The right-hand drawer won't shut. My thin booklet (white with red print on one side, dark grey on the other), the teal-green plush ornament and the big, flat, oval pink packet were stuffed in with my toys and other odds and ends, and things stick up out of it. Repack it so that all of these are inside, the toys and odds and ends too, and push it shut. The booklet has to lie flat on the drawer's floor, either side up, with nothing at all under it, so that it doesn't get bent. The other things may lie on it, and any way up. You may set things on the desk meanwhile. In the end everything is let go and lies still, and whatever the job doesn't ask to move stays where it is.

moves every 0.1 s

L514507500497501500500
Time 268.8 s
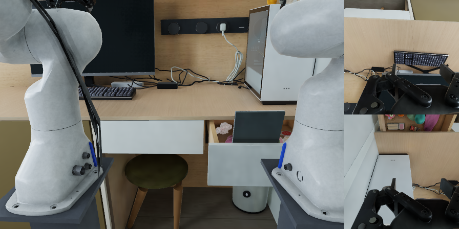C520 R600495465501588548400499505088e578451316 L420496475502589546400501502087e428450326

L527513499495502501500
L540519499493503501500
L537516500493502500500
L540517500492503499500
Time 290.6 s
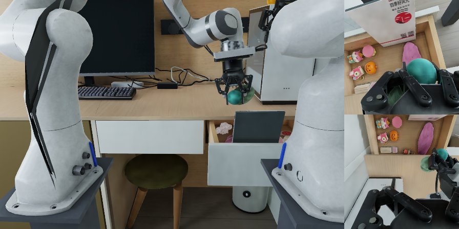C520 R589521465499597523400498505088e581437332 L556572469502591459405514527051e469453436

R480531508490502502500 L475495522
R480533509490501502500 L473496522
R479534510489501503500 L470498523
R476539510487502503500 L466499525
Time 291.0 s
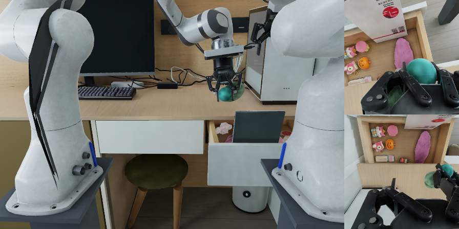C520 R584531465497599512400497504088e582431343 L549571477502591459405515527051e465452438

R480531510490502502500 L472499520
R480533511489502502500 L470500520
R478536510488502502500 L468501521
R476540510487502503500 L464502523
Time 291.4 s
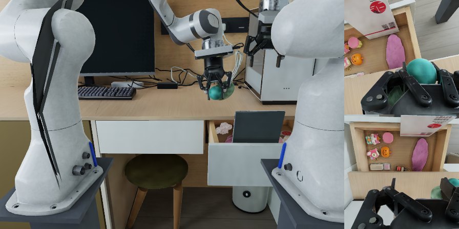C520 R580540466497600502400496505088e582426355 L542571483503591459405515527051e463452439

R480532510490502502500 L470501518
R479535510489502502500 L467501518
R478537510488502502500 L465501518
R475541510487502503500 L461502521
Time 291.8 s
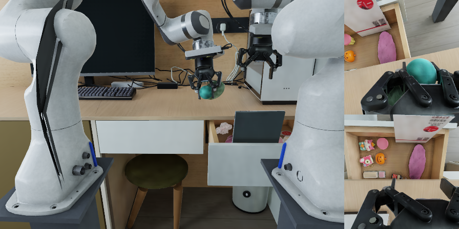C520 R575552467495599489400495505088e582423372 L532572490503591459405515526051e459451441

R480533510490502502500 L468501516
R480536509489502502500 L465502515500501503490
R480539507487503502500 L462503512500502503490
R478543505485503502500 L456504513500502503490
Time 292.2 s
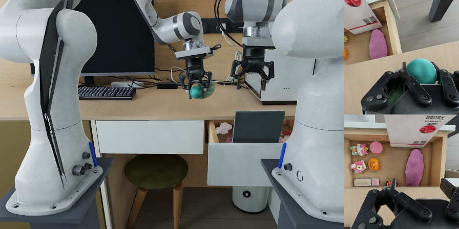C520 R570563467493597477400494506088e581424389 L523573495504591458405516526051e456451442

R481535505488502502500 L463503510500502503490
R482537503490502501500 L461503509500502503490
R482538500493502501500 L459503507500502503490
R482542498495503501500 L454504507501502503490
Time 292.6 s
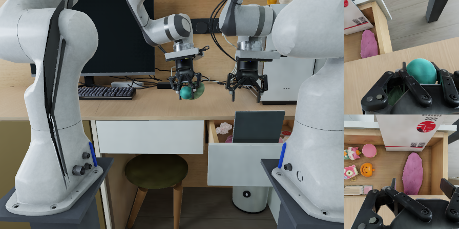C520 R566574467492594468400494506088e580428403 L512574497504590458405516526051e453449442

R485533499497503501500 L463503505501502503490
R487536496498503500500 L475501504501502503490
R488538494 L487500502502502503490
R489540492 L494500502502502503490
